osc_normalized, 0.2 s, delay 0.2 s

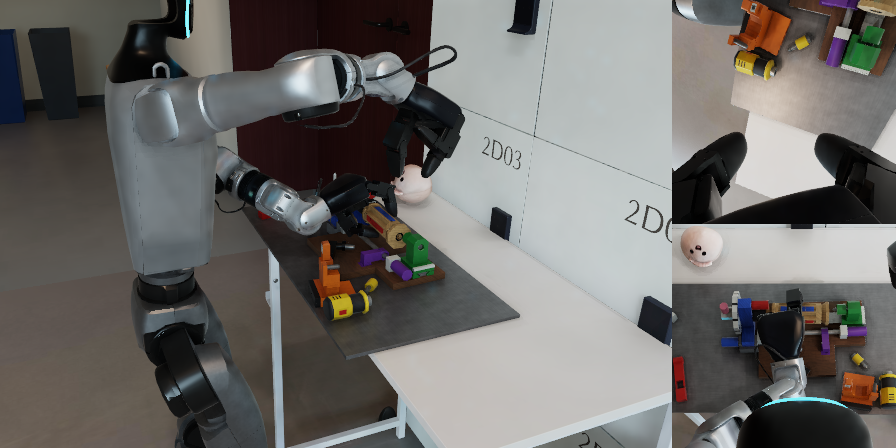R 331 -163 222, -23 -7 -97, 94 26 -24, 48, tips -17 55 129, -18 113 126, -50 44 59. L 372 12 64, 68 -21 -70, 71 1 70, 35, tips 10 62 124, 12 106 131, 46 41 54. Camera -90 -920 514, 34 85 -40, 93 -37 1

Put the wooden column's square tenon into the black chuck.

[0.000, 0.000, 0.000, 0.000, 0.000, 0.000, -0.13, 0.000, 0.000, 0.000, 0.000, 0.000, 0.000, 0.000, 0.000, 0.000, 0.002, 0.002, 0.000, 0.000, 0.000, 0.000, 1.00, 0.000, 0.000, 0.000, 0.000, 0.000, 0.000, 0.000, 0.000, 0.000]
